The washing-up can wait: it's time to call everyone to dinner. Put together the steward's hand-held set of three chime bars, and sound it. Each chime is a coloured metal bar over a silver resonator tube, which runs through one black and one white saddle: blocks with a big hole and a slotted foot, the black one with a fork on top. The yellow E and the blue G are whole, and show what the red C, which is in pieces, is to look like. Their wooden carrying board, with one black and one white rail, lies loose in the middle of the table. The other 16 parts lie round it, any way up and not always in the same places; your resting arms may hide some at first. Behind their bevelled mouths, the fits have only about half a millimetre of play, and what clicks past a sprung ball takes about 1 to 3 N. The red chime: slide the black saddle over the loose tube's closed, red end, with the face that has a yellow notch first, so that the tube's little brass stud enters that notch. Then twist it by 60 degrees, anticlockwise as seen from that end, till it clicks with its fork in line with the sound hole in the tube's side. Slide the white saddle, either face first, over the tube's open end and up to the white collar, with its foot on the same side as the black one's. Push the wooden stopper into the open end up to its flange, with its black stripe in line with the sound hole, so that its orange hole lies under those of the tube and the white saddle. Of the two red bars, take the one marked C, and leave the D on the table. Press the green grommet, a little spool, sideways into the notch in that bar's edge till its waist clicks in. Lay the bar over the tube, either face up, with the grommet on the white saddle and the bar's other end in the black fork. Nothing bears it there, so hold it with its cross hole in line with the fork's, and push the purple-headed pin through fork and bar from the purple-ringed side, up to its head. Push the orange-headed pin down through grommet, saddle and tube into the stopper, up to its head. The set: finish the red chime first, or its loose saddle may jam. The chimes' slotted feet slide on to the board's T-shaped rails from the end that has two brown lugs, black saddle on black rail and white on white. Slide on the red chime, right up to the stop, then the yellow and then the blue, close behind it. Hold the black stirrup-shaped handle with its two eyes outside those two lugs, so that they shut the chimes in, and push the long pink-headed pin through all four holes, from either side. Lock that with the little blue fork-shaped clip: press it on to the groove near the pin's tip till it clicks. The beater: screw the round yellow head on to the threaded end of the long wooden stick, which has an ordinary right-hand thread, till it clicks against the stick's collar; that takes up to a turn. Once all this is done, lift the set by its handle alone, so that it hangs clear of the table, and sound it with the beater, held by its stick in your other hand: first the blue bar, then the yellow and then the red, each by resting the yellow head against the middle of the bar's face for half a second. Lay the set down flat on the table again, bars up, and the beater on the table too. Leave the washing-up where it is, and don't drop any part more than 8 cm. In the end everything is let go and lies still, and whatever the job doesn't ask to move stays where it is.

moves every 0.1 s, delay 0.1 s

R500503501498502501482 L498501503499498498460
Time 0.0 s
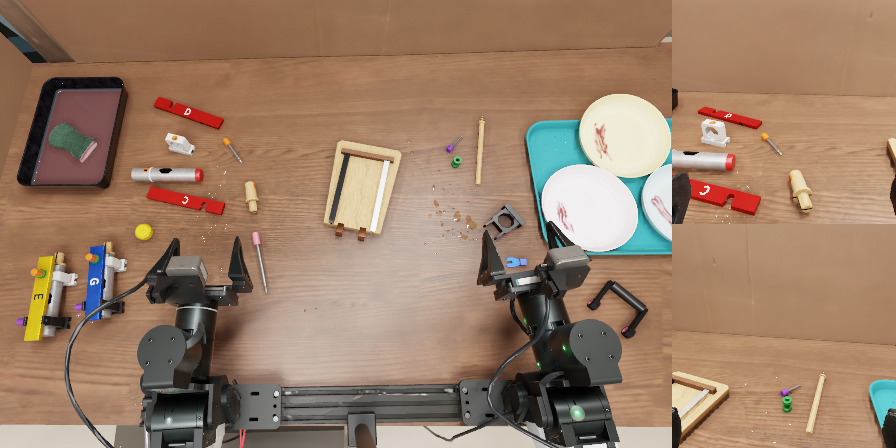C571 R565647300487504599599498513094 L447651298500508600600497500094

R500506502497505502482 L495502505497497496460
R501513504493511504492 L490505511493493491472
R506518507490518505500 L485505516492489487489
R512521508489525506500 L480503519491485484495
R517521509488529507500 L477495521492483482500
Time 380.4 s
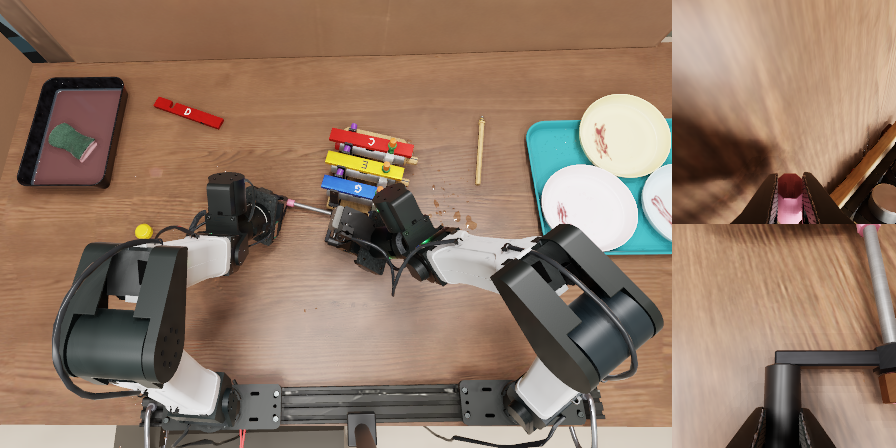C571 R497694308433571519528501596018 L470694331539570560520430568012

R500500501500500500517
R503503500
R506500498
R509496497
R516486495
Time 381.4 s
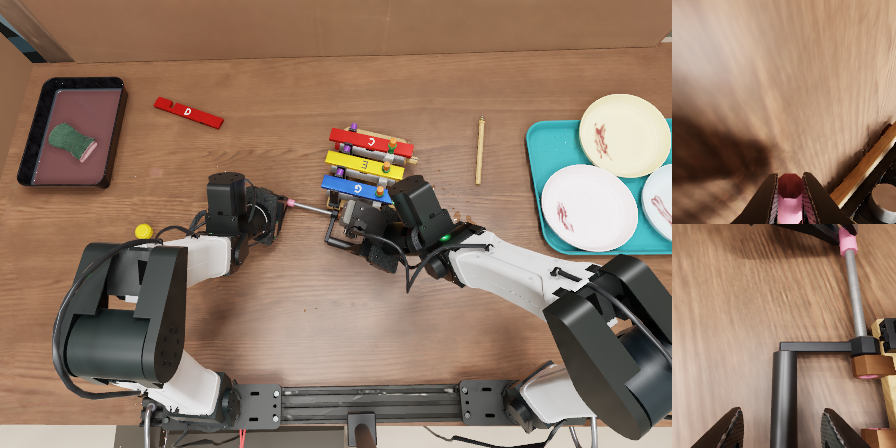C571 R503683305433571519528500596037 L470694331539570560520429568012

R536512487509505487500
R542516501512508484500
R543518516513508483463
R542518528513508483463
R537515532512507485488
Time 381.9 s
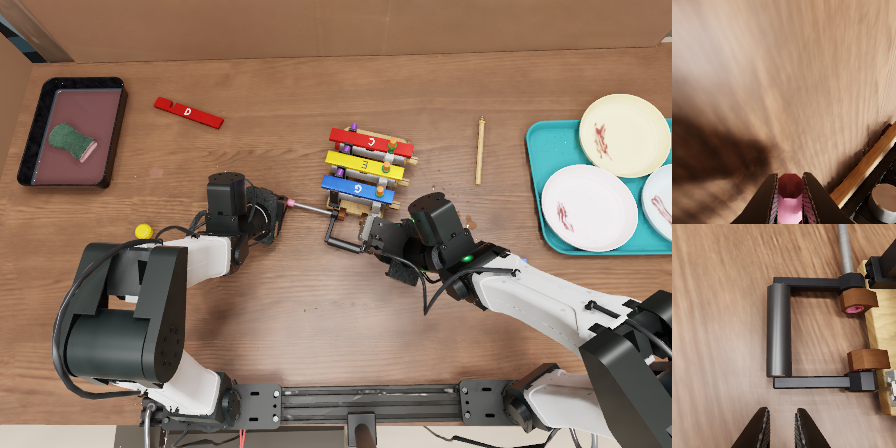C571 R514686304443576530532486594007 L470694331539570560520429568012

R529517531509505486500
R522514530508504489500
R515508531508503491500
R513505527507503493500
R511503519505503494500
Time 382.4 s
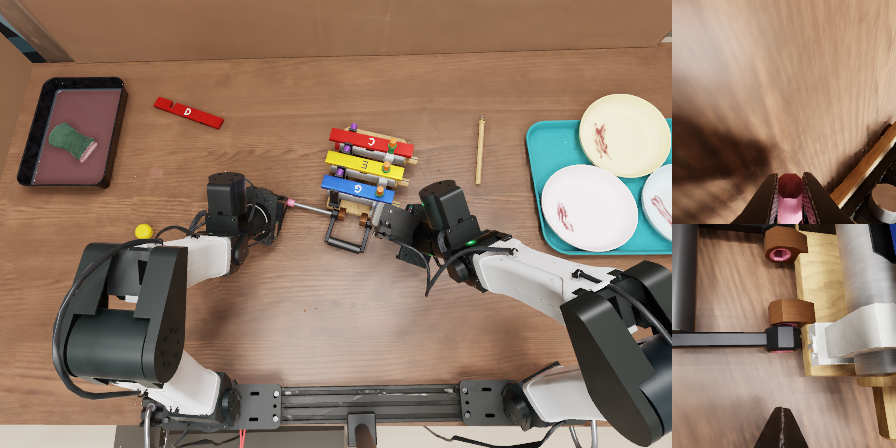C571 R522691314453579539533474591000 L470694331539570560520429568012

R507505514504503495500
R504507512503503496500
R502508511503503496500
R502508510502502497500
R502506510502502497500
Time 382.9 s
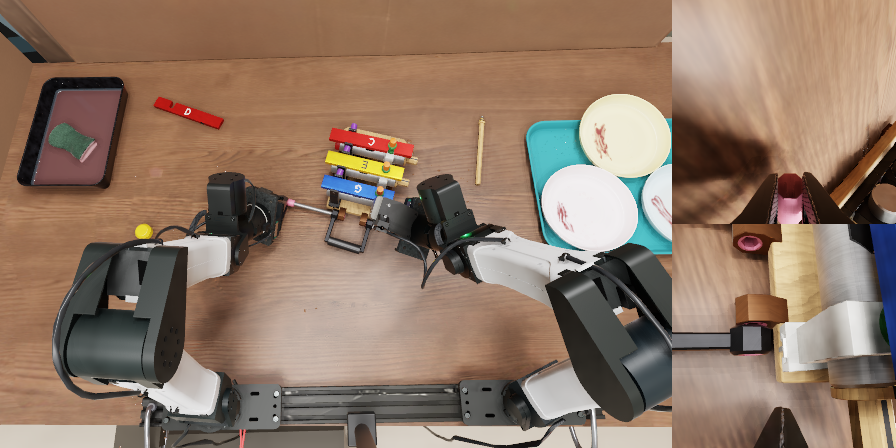C571 R522693318456579542533471590000 L470694331539570560520429568012

R500506508502502497500
R499507507502502497500
R500506506502503498500
R501504504502502498500
R501502502501502498500
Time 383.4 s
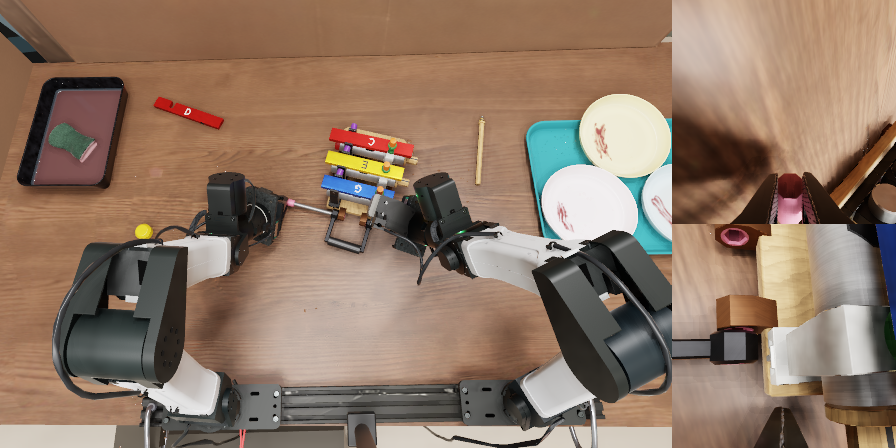C571 R522695321456579543533470590000 L470694331539570560520429568012

R501502501501502498500
R501502501501502498500
R501502501501502498500
R501502501
R502502500
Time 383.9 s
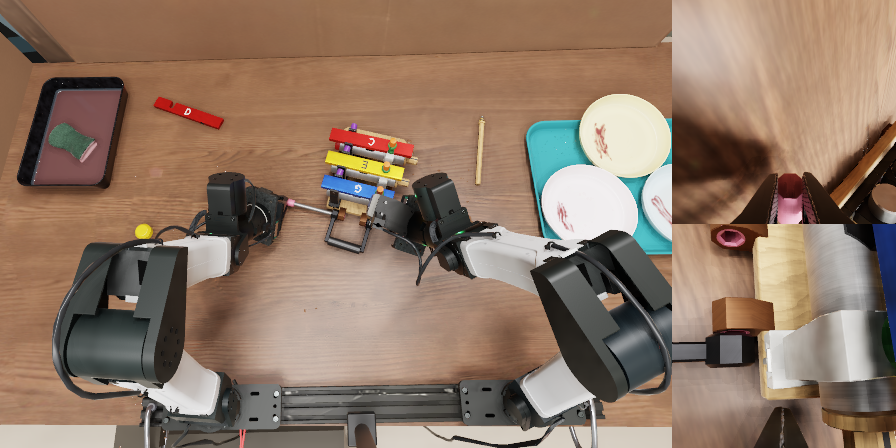C571 R522695321457579544533469589000 L470694331539570560520429568012

hold
hold
hold
hold
R500501498
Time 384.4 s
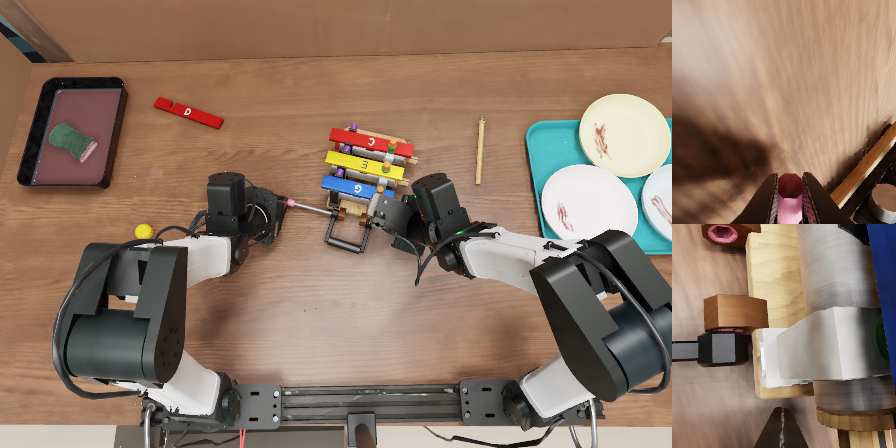C571 R522695321458579545534468588000 L470694331539570560520429568012

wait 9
L500500500500500500507
hold
hold
hold
hold
hold
hold
hold
hold
R498500500
R497500501
R496500501
R496500502
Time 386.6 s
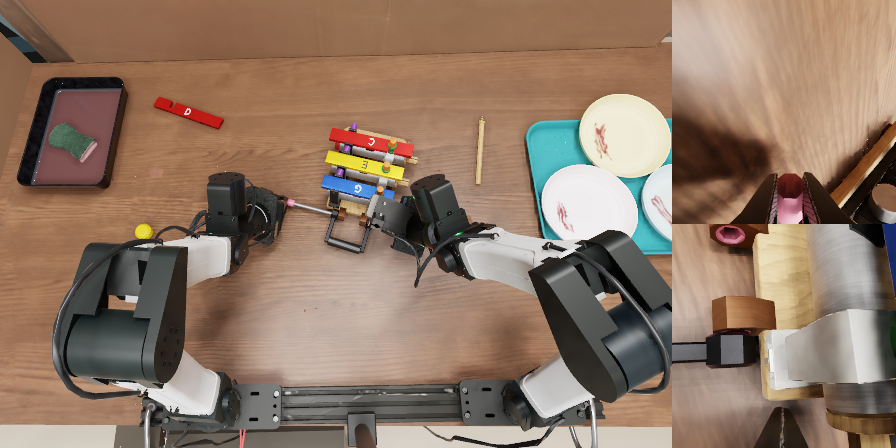C571 R521696321458579544534468589000 L470694331539570560520429568012

R497500503
R498500504
R499499504
R499499505
R499498505
R499498505
R499498505
R499498505
R499498505
R499498504
R499497504
R498498504 L502501499500499499500
R498497504 L504502499499498499500
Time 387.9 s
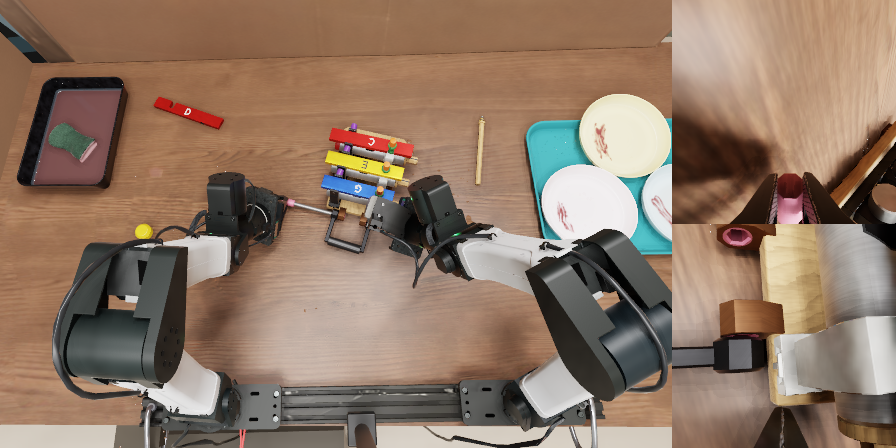C571 R521696320458580544534469589000 L470694331539569561520429568012

R498498503 L503502498
R498498502 L503502499
R498498502 L503502499
R498498502 L503501499
R498498502 L504501499
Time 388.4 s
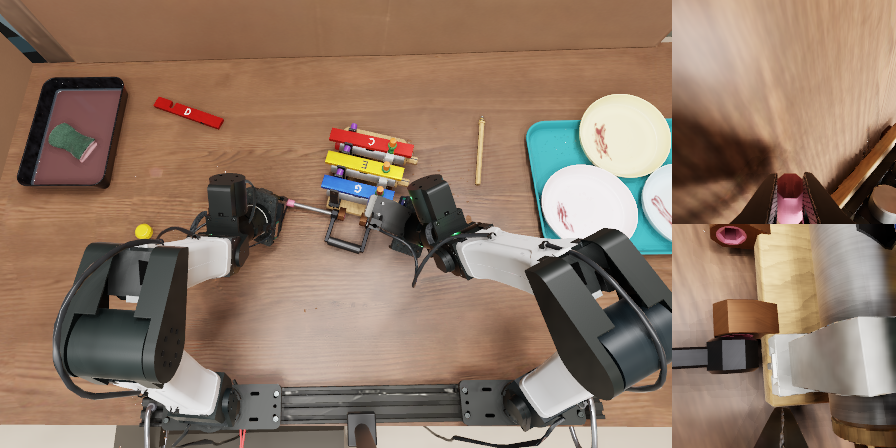C571 R521696321459580544534469589000 L470694331538570561519430568012

R498498502 L504501499
R498498502 L503501499
R498498502 L503501499
R498498502 L506501499
R498498502 L508500498
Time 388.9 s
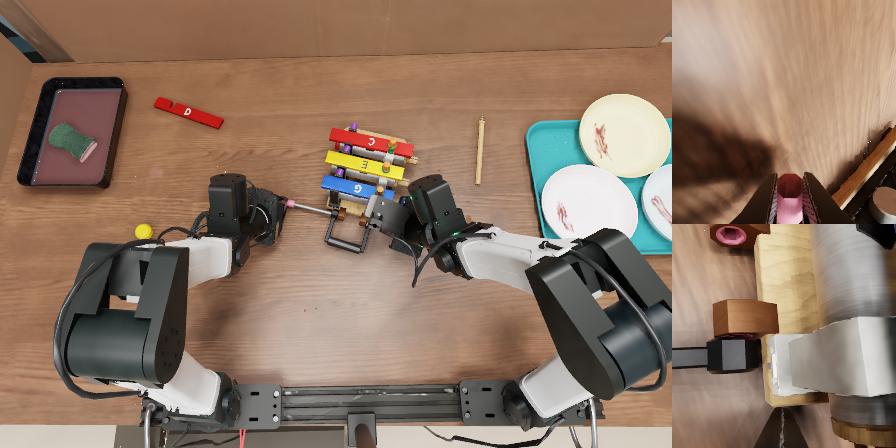C571 R521696321459580544534469589000 L470694331537570561519430569012

R498498502 L511500497
R498498502 L513500496
R498498502 L514500496500502498500
R498498502 L517499495500503497500
R498498501 L519499494499504496500
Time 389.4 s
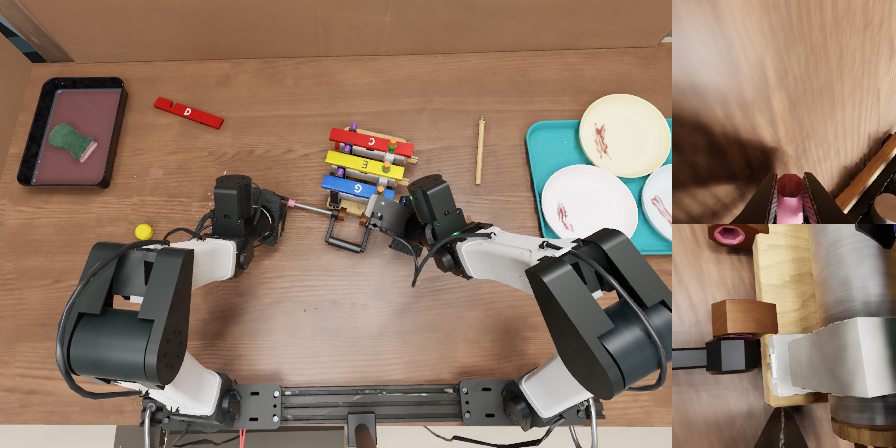C571 R521696321459580544534468588000 L470695331533570563518430569012

R497498501 L520499493499505496500
R497498500 L522499492499506495500
R497498500 L525499492499506495500
R497498500 L526499491498507495500
R496498500 L528499490498508494507
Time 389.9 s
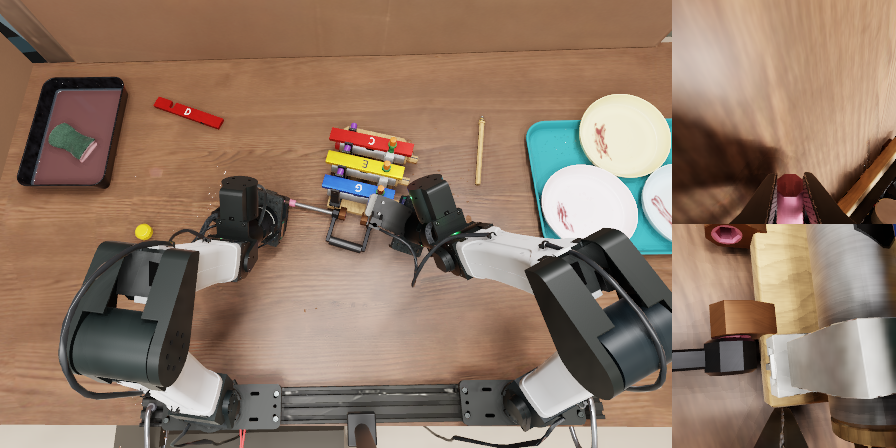C571 R522696321460580545535468588000 L470695332530570565518430569012

R496498499 L530498490498509493500
R496498499 L529498490498509493500
R495498499499498502500 L529498489498510492500
R495498498499498502500 L528498489498510492500
R495498498499498502500 L528498489498511492500
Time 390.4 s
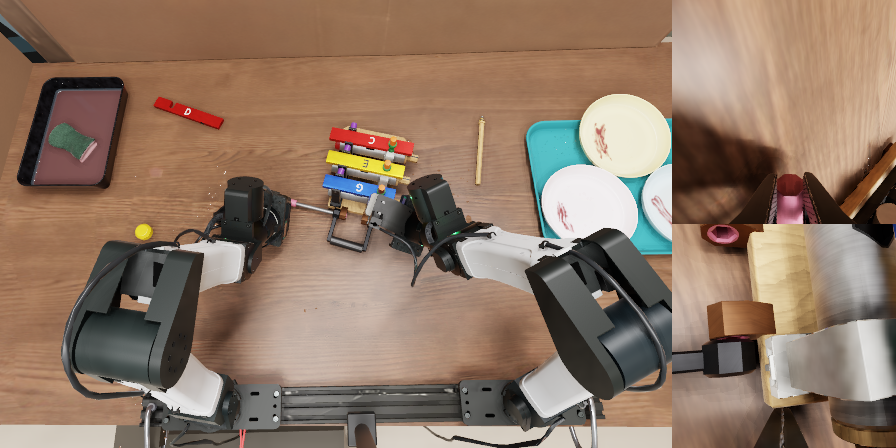C571 R522696322461580546535467588000 L471695332527571565517430569013

R494498498499497503500 L528498489498511492500
R494498498499497503500 L528498489498511492500
R494498498499497503500 L528498489498511492500
R494498498499497503500 L528498489498511492500
R494498498499497503500 L521498492498509493500
R494498498499497503500 L515498493499507495500
R494498498499497503500 L511499495499505496500
R494498498499497503500 L508499496499504497500
R494498498499497503500 L505499497499503498500
R494498498499497503500 L502499497500502499500
R494498498499497503500 L499499498500501499500
R494498498499497503500 L498499499500500500500
R494498498499497503500 L496498498
R494498498499497503500 L494497498
R494498498499497503500 L495497498
R494498498499497503500 L495498499
R494498498499497503500 L495498499
R494498498499497503500 L495498499
R494498498499497503500 L495498499
R494498498499497503500 L495498499
R494498498499497503500 L496498499
R494498498499497502500 L497498499
R494498498499497503500 L498499500
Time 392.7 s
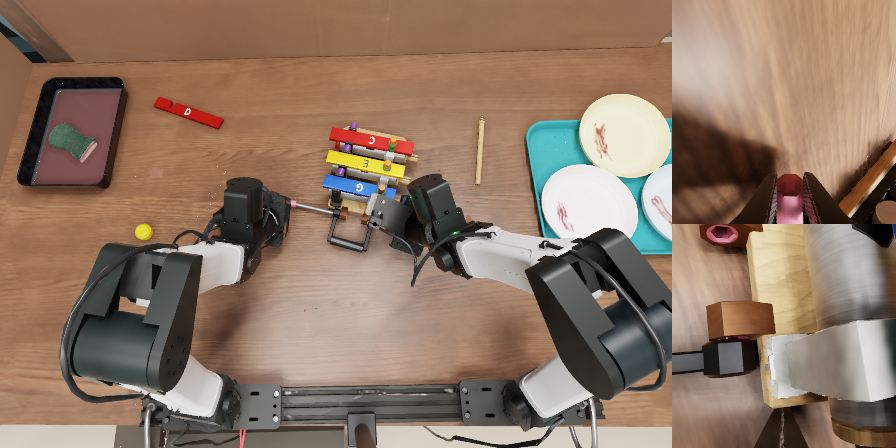C571 R522696322461580546535467588000 L471695331527571565517430569013

R494498498499497503500 L498499501
R494498498500497503500 L498499501
R494498498500497503500 L498499501
R494498498499497503500 L498499501
R495498498499497503500 L498500501
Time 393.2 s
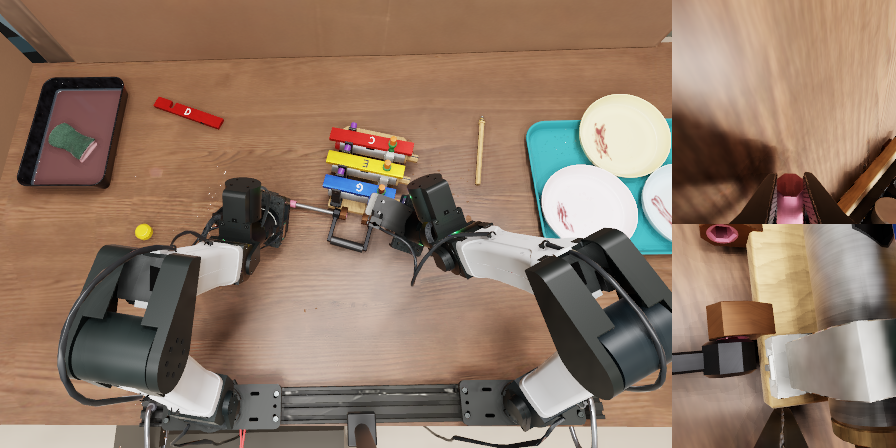C571 R522696322462580545535467588000 L471695331528571565517430569012

R494498498500497503500 L498500501
R494498498500497503500
R494498498499497502500
R495498498499497502500
R494498498500497503500
R494498498500497503500
R495498498500497503500
R495498498500498502500
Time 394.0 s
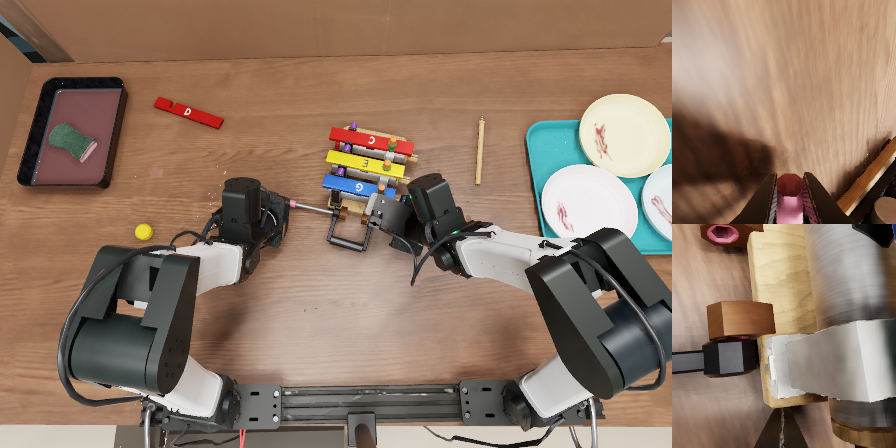C571 R522696322461580545535467588000 L470694331528571565518430569012

R496498498
R496498498
R496498498 L503501500
R497498498 L506501500
R497498498 L507501500
R497499498 L507501500
R498499499 L507501500
R498499498 L507501500
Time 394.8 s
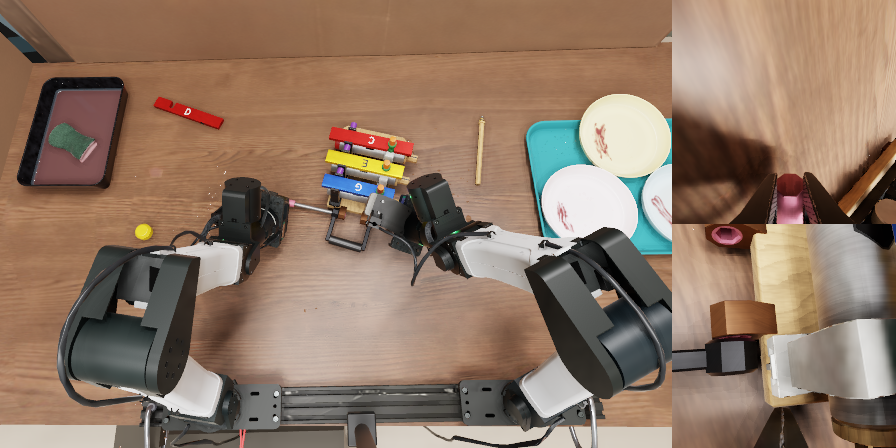C571 R521696322460580545535468588000 L470694331527571565518430569012

R498499498 L507500500
R498499499 L507501500
R498499499 L508501500
R498499499 L506501500
R498499499 L506500500
R498499499 L507500499500502498500
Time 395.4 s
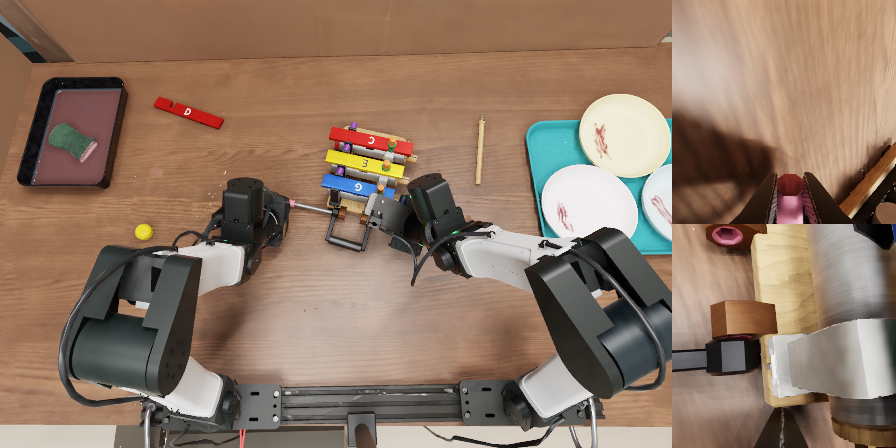C571 R521696322460580545535468588000 L470695331525571566518430569012

R498499499 L509499497500502498500
R498499499 L511500497499502498500
R498499499 L514500496499503497500
R498499499 L515499496500503497500
R498499499 L518499495500504496500
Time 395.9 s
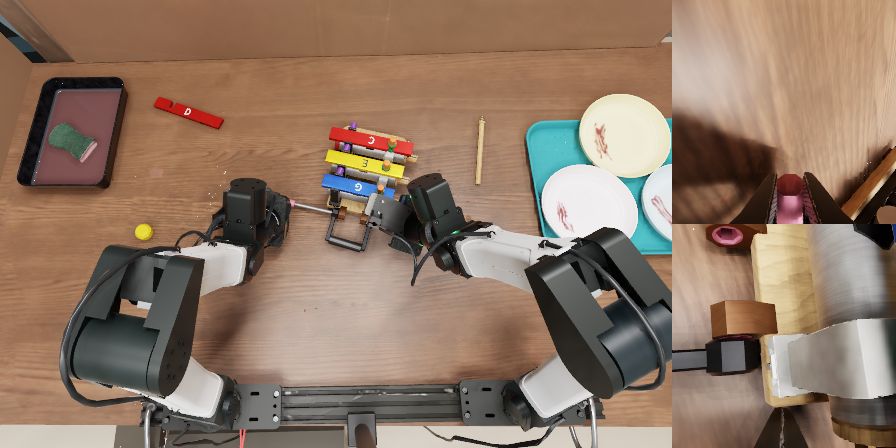C571 R521696322460580545535468588000 L470695331522571566517430569012

R498499499 L521499494499504496500
R498499499 L522500493499505495500
R498499499 L525500493499506494500
R498499499 L527500492499507493500
R498499499 L529500491498508492500
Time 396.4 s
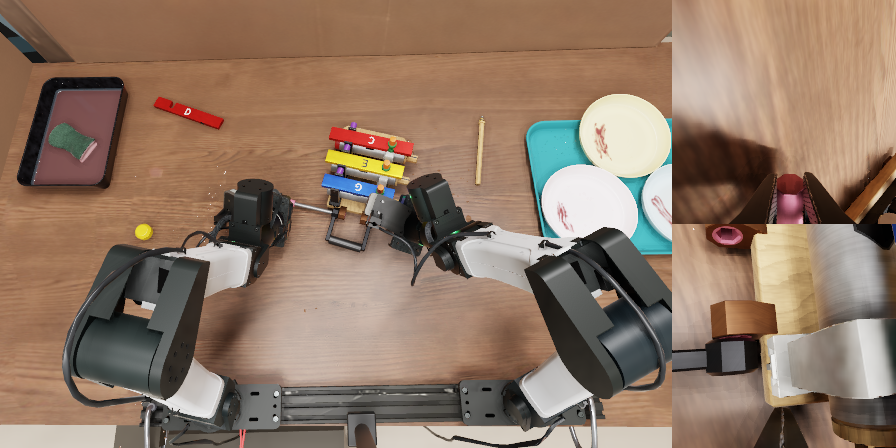C571 R521696322460580545535468588000 L470695331517571568517430569013

R498499499 L531500490498509492500
R498499499 L534500490498509491500
R498499499 L533500490498510491500
R498499499 L533500490498511490500
R498499499 L533500490498512489500
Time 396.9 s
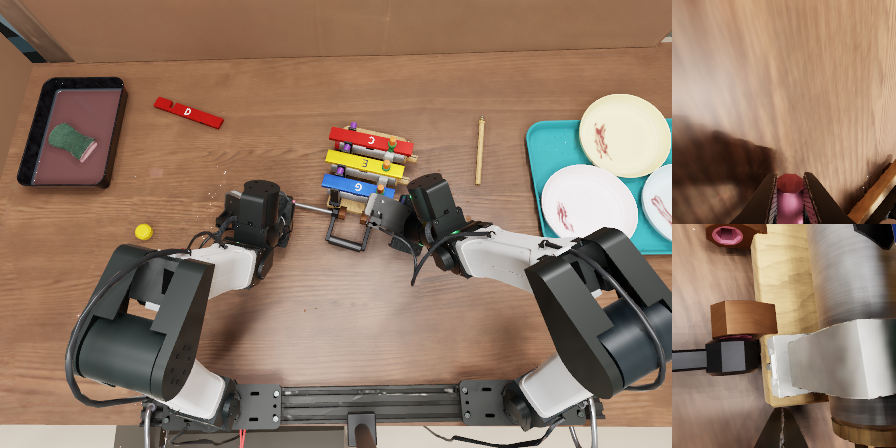C571 R521696322460580545535468588000 L470695331513571569517430569013

R498499499 L533500490497512489500
R498499499 L533500490497512489500
R498499499 L533500490498512489500
R498499499 L533500490497513489500
R498499499 L533500490497513489500
R498499499 L524501494498509492500
R498499499 L517501497499507495500
R498499499 L512502499499505496500
R498499499 L508502501499504498500
R498499499 L505502502500502499500
R498499499 L502503503500501500500
R498499499 L501503503
R498499499 L501504506
R498499499 L500506508
R498499499 L500505508
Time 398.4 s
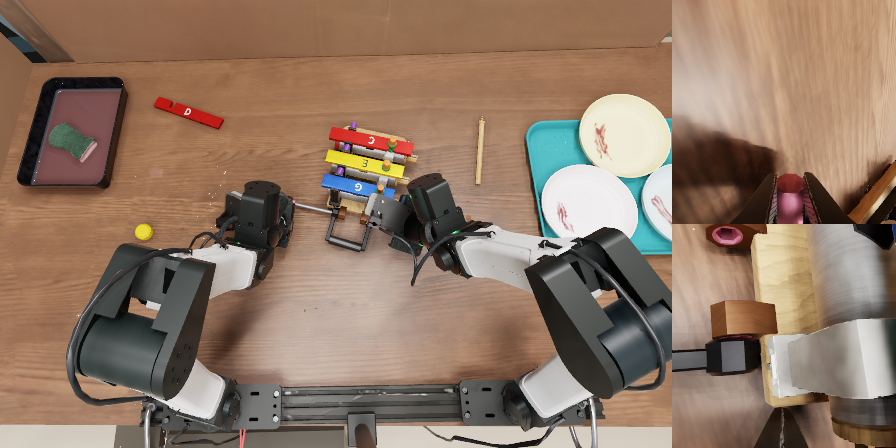C571 R521696322460580545535468588000 L470695331513571569517430569013

R498499499 L500505509
R498499499 L499506510500501501500
R498499499 L499505510
R498499499 L498504508
R498499499 L498504507
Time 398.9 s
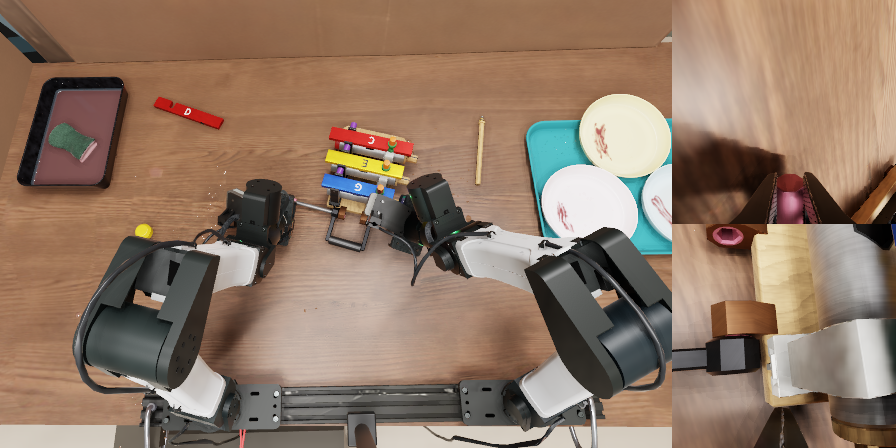C571 R521696322459580544534468588000 L470696333513571570518429569013

L497504506
R503501500 L497504506
R503501500 L497504505
R503501500 L496504504
R503501500 L496504504
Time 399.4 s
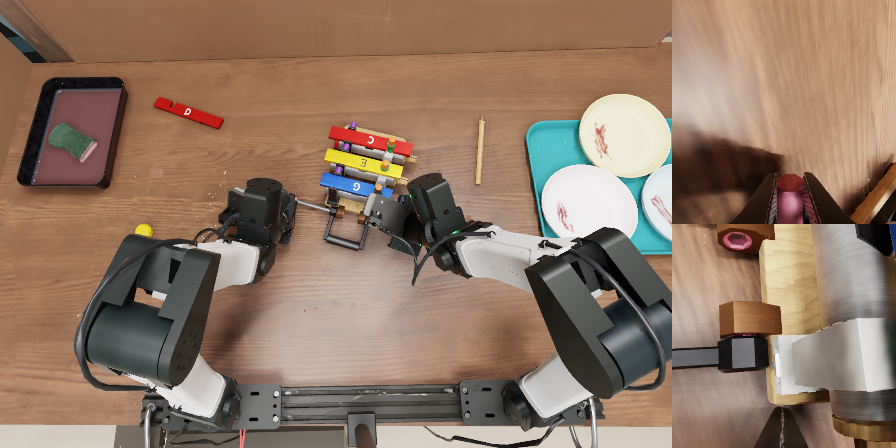C571 R520696321457579544534469589000 L471696333514570570519429568013

R503501500 L496504504
R503501500 L496504504
R503500500 L496504504
R503500500 L496504504
R503500500 L496504504
R503500500 L496504504
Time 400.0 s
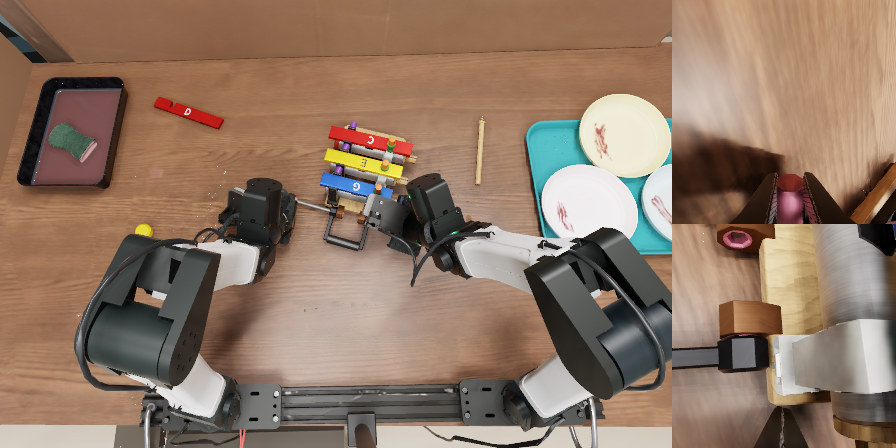C571 R520696321458579544534468589000 L471696333514570570519429568013

R503500500 L496504504
R502500500 L496504504
R502500500 L496504504
R502500500 L496504504
R502500500 L496504504
R502500500 L496504504
R502500500 L496504504
R502500500 L496504504
L496504504
L496504504
R502501500 L496504504
R502501499 L496504504
R501501499 L496504504
R501501499 L496504504499499500517
R501502500 L496504504499499500517
R501502499 L495506501498499500510
R501502499 L494509498497499501500
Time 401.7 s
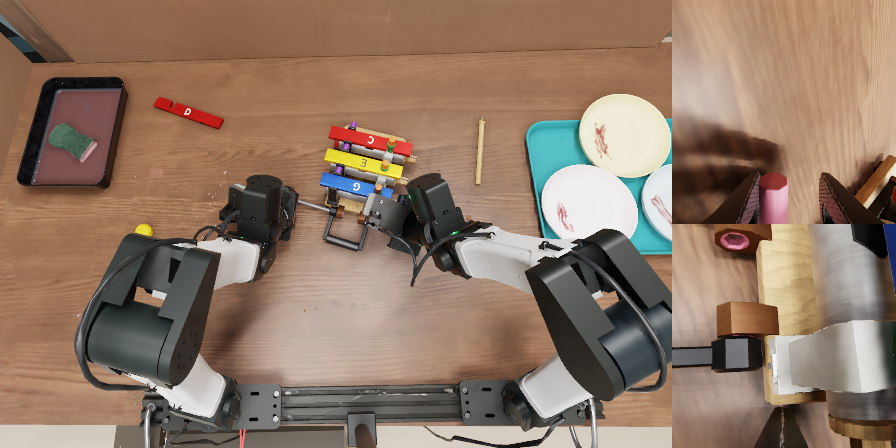C571 R520695322458579545534468588000 L472694335514569571518428567028

R501502500 L495509497497499501500
L496509497497499501500
L496509497497499501500
L495509497497499501500
L492506494
L490502492498500501500
L489501491
L486500490
L485500489498500503500
L486500490499500503500
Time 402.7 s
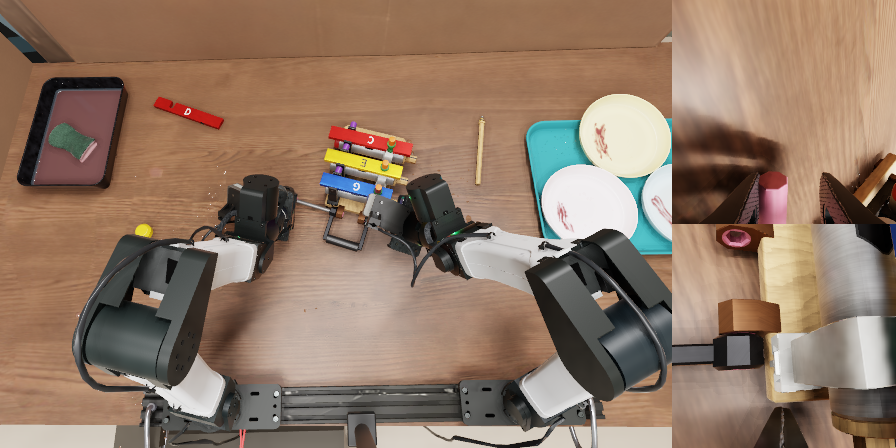C571 R520696321459579545534468588000 L471694335517569570517428567029

L488500492499500503500
L489500493500500503500
L489500493500499503500
L489500493500499503500
L489500493500499503500
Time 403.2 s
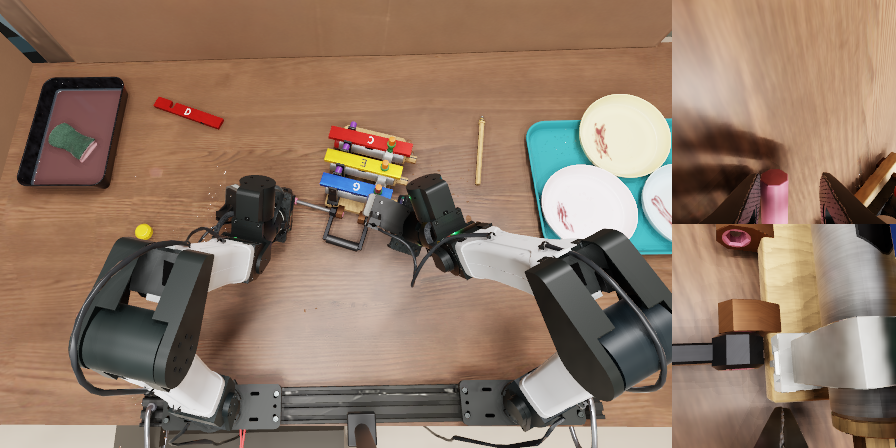C571 R520696321459579545534468588000 L470694334517570570518428567029

L492500495500499503500
L494500497
L496500499
L497500500
L498500500
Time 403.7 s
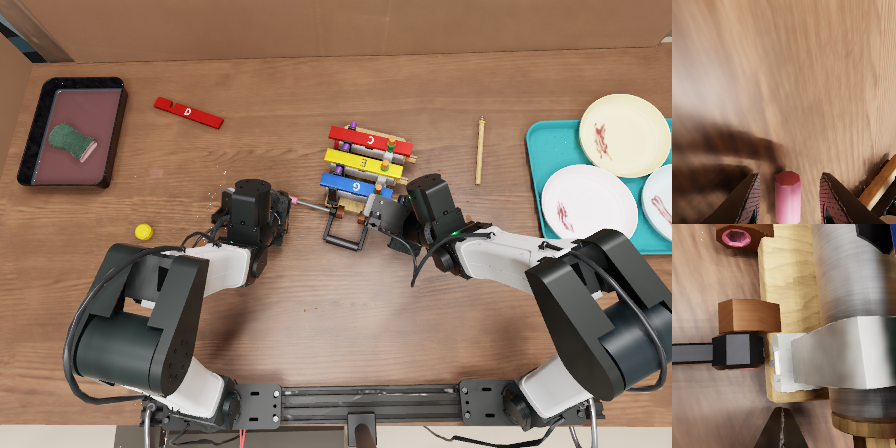C571 R520696321459579545534468588000 L468694332516570570519429567029

hold
hold
hold
hold
L500500500500500500495
